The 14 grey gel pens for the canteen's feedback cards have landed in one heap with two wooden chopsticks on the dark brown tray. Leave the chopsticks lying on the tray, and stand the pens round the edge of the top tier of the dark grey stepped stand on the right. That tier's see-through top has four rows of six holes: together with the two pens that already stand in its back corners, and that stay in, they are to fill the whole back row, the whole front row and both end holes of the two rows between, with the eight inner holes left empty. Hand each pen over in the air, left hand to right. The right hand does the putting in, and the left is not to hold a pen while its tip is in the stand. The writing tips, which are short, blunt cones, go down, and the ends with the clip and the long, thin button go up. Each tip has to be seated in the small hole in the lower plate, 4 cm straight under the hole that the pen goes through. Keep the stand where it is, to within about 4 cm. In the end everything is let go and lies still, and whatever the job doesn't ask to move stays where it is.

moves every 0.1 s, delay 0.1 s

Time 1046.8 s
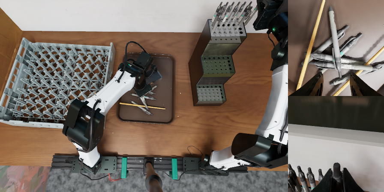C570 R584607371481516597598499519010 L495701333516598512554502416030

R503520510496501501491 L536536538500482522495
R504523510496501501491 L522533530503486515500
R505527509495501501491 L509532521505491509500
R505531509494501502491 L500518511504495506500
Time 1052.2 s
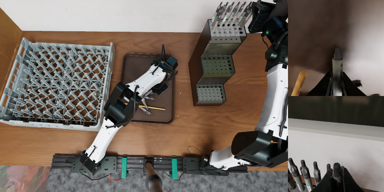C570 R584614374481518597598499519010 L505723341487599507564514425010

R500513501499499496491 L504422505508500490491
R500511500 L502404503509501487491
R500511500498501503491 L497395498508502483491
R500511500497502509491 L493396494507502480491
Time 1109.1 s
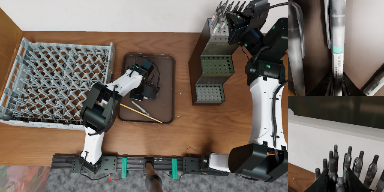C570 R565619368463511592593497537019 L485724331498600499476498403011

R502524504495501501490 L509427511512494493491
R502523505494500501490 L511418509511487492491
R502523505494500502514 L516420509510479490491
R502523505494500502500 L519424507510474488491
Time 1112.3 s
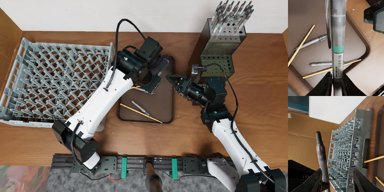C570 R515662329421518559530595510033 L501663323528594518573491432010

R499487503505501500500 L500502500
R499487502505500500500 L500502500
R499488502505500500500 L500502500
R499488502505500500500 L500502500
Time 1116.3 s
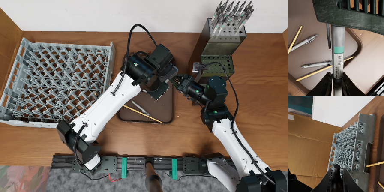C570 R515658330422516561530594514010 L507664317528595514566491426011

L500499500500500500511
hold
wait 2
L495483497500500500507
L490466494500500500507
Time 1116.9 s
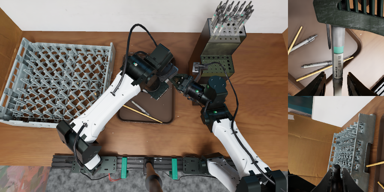C570 R515658330422516561530594514010 L507663316528595514566491426025

R513485505504502493492 L494471499
R527471511510504485492 L498488504
R537453517519505480492 L499505504
R542445519524505477492 L499507503
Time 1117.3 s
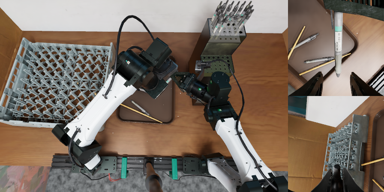C570 R520655331425522563538592512010 L505653314530594516566492426030

R541450517523505474492 L499507503
R541453517523504473492 L499507503
R541454519523505473492 L492517506500509501500
R543458522521506472492 L485527509501519501500
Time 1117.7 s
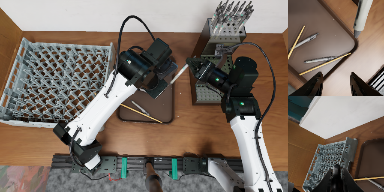C570 R533637336435525572559576527010 L505654315529594515565492425030

R544463523518506472492 L479535508501526501500
R546463523518507472492 L478532504502532499500
R546462523518507472492 L481527502503535497500
R546463522518507472492 L482525501503536496500
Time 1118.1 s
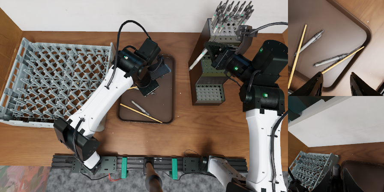C570 R546621342447526581578552535010 L499668320528596508548493413030

R546463522517507472492 L482526501504537496500
R547465522516507473492 L483528502503537496500
R545469525515507474492 L483531503503537496500
R543474527513507475492 L484535504502536496500
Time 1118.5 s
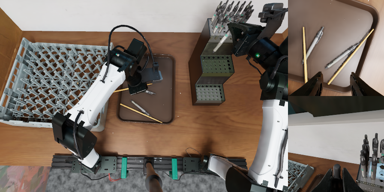C570 R559605347459521589590522536010 L491676323531595501517496402030

R531499538507505482492 L483540504501536497500
R521520548503504489492 L483541504501536497500
R515532549499503495492 L483540504501536497500
R511535544497503498492 L483539504501536497500
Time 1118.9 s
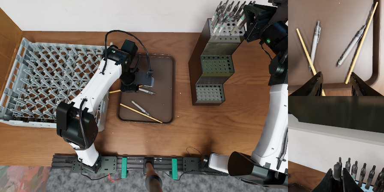C570 R567601358466517593594502534010 L484687327530595492483497401030

R506526528497502499492 L490527501501526496500
R504519515497501499492 L496516498500517496500
R504516509497501500492 L500506495500509496500
R504515508 L501505495499504497500
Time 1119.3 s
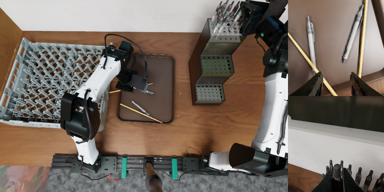C570 R568605365468517593595501533010 L481694329528595486460499409030

R504515508497501500492 L501505495498501497500
R504516508497501500492 L501505495497500497500
R504516508497501500492 L501503495498500498500
R503514507497500500492 L501502497
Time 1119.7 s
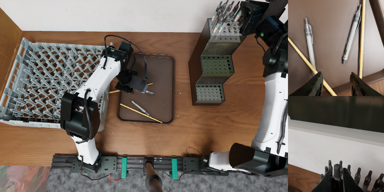C570 R569606365468518593595500532010 L481695328529595485457499410030

R502509504 L501501498
R501503501
hold
hold
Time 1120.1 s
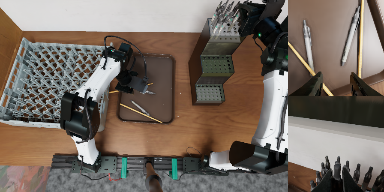C570 R569609367468520593595501532010 L481696327530594484457498410030

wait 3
R500501502 L502511496502505506500
R499502506501500500492 L505523492505510513500
R500504508 L505532488507514519496
R500507509 L505535487507517522500
R499509507 L501536489508516523500
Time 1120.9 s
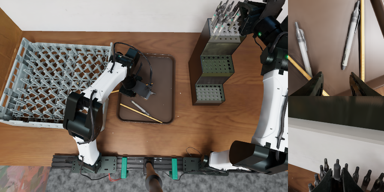C570 R570609368469518593595500532010 L484702325520597486449499414028

R498508505 L498538492508516523500
R498507503 L494538493505511519500
R498508502 L492535496503507514500
R498509501 L491523499502504509500
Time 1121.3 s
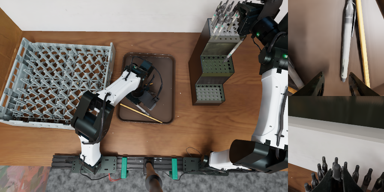C570 R570611369468519593595500532010 L486713321502600492438495422027

R498508500 L493513500501503507500
R497502499 L497506500501503505500
R497497498 L498505500501502504500
R498495497 L499505500501502504500
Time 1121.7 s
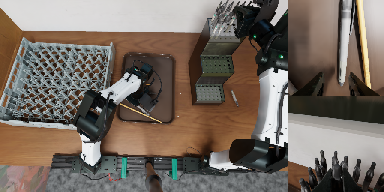C570 R570615370468520593595501532010 L484717321498600493437493422027

R498495497 L499505500501502504500
R498495497 L499504499500502503500
R498494497 L499502500
R498494497
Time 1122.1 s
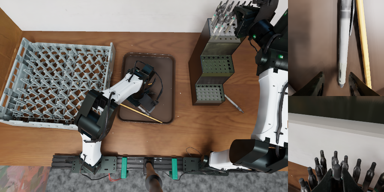C570 R570615370468520593595501532010 L484718321495600493436492423027

R498494497
R499495497
R499496498
R499498499
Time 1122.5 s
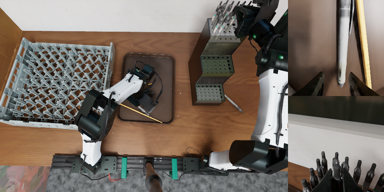C570 R569614370468519593595501532010 L483718321495600493436492424027

hold
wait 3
R500500501500501502492 L500503500499500500500
R501501501499501503492 L499507499498500501500
R501502501499501503492 L499510498497500502500
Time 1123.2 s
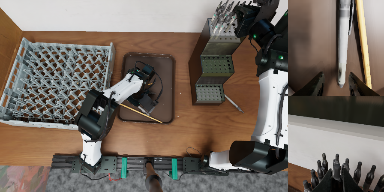C570 R569613370468518593595501532010 L483719321494600493436491424027

R501502500 L499510498497500502500
R501502500 L499508499
L500506500499500501500
L499505499
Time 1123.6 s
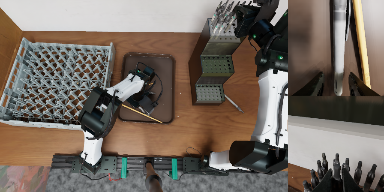C570 R569614370469519593595502532010 L483722320492599489436487424027

L499506499498500501500
L499503499
hold
hold
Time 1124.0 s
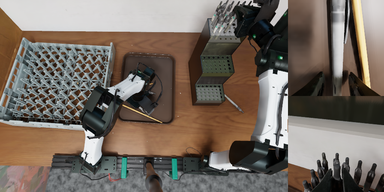C570 R569614370469519593595503531010 L482724319491599488436485425027

hold
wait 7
L500500501500499500474
L500500501500499500474
L500499500500499500491
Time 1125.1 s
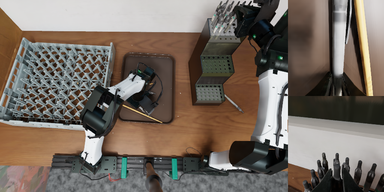C570 R569614370469519593595503531010 L483724320491599488436485425010

L499499500500499500491
L500499500501499500491
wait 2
L501487503504500498491
L504474507508500495491
L506459510510500493491
L507446513512500492491
L507442512509494493491
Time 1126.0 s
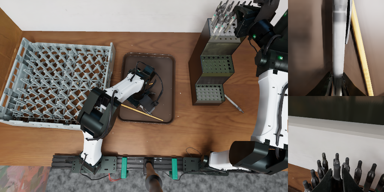C570 R569614370469519593595503531010 L484719321494600493435491424010

L508442510506488493491
R500501500 L511449507505480492491
R500501500 L512456504504474490491
R500503501 L512460501502470490491
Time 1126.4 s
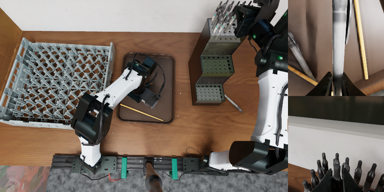C570 R569614370469519593595503531010 L486705324499600497443497418010

R500504501 L512460500501468490491
R500506501 L513459500502467489491
R500507502 L513458500502467488491
R500505501500499498492 L512457499502467488491
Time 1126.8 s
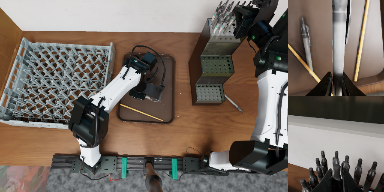C570 R569616370469518593595503531010 L489697324506600497470499405010

R500503501501499495492 L512457499501467489491
R500502500501499496492 L512457498501466489491
R499503500501499496492 L513458498501466489491
R500503500499500502492 L512457497501466489491
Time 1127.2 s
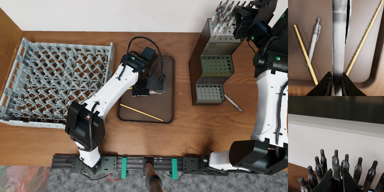C570 R569616370469519593595502532010 L492688324513599501501501400010

R500503500497501506492 L512457497501467488491
R500502500498501506492 L513457495501467488491
R500502500498501505492 L513457494501468489491
R499504499500500501492 L513456494500468489491
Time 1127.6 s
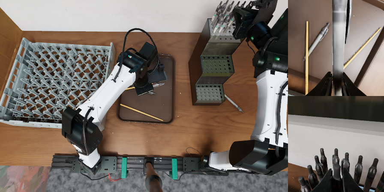C570 R570617370469519593595505531010 L495679325519598506534499406010

R499505499501499497492 L512457495500467489491
R499506499 L511457495501467489491
R499506500 L511457494501467489491
R499503499 L506465495502476491491
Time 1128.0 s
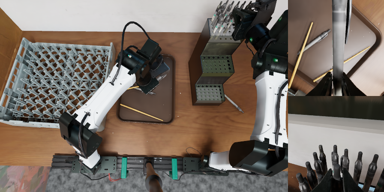C570 R570619370469519593595505530010 L499671324524596511561494421010

L502474497503485494491
L498482498503492497491
L498484498503496498491
L498484498504497498491
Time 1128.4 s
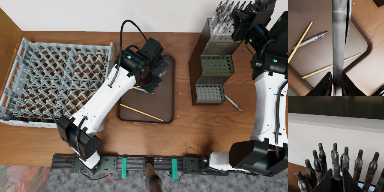C570 R570619370469519593595504530010 L501667323526596514572490431010

L498485498504498498491
L498486498504499498491
L499490498
L500495499
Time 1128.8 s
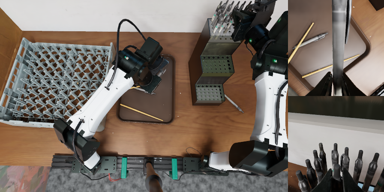C570 R570619370469519593595503531010 L501664323527595516573491432010

hold
hold
hold
R500504500
R500507500
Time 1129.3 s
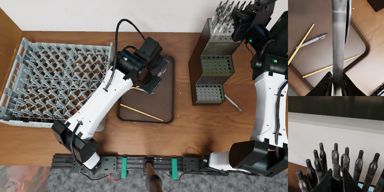C570 R570619370469519593595503531010 L500663322528595518573491432010

R500510501
R500511501500500499492
R500511500
R500511500
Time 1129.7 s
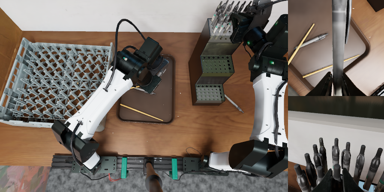C570 R569622370469518593595502532010 L500663322528595518573491432010

R501510500
R501510501
R501507501
R501504501
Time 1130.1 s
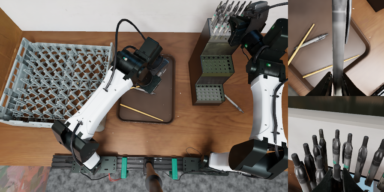C570 R569625370468518593595501532010 L501663322528594518573491432010

R501503500499501500514
R501503501499501500509
R501502501499501501506
hold
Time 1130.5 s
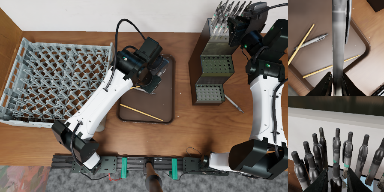C570 R569626370468518593595501532019 L501663322528594518573491432010

hold
hold
hold
hold
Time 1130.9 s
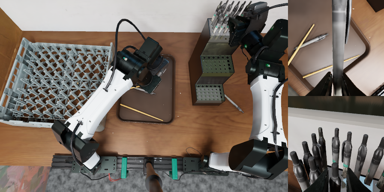C570 R570626370469518593595501531019 L501663322528594518573491432010

hold
R502500488
R505498476
R498495465499499501500
R492490460500499501500
R480500463496496509505
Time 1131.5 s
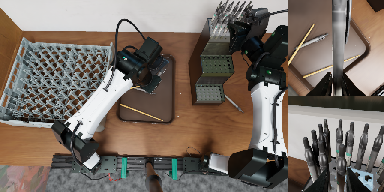C570 R569626363470520593595502531019 L501663322528594518573491432010

R473512469490494516505
R468524474485492522505
R463528476483491525500
R461527474483490526500
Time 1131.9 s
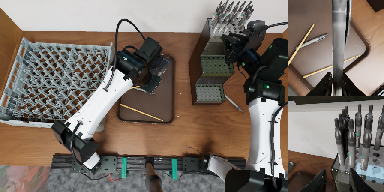C570 R562629352464523590593518533025 L501663322528594518573491432010

R461524473483490526500
R461523472483491527500
R461523472483491527500
R462523472483491527500
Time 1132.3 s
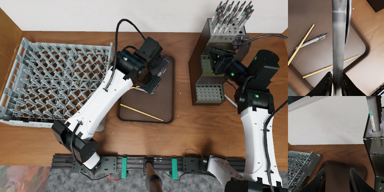C570 R550638344451527583582546534025 L501663322528594518573491432010

R462521473483491527500
R462521473482491527506
R462522472482491528506
R463522472481491528500
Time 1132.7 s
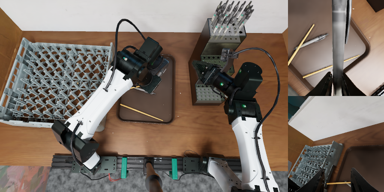C570 R538646336438525574564570530029 L501663322528594518573491432010

R463524471480491527500
R463522476480491525500
R463521480481492523500
R463517496485494517500
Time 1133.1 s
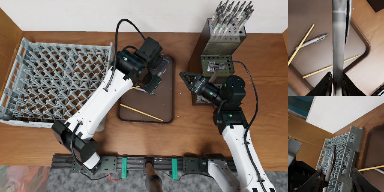C570 R526654328427518565542588523030 L501663322528594518573491432010

R463515510488497511500
R477513514491500505500
R492509511494502502500
R500499508499503501500
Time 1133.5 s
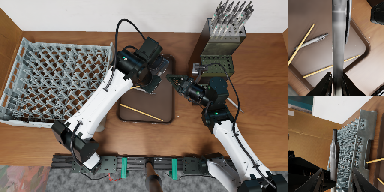C570 R515658328421516559530594514030 L501663322528594518573491432010

R500497506
R499498505
R499498504
R499498503
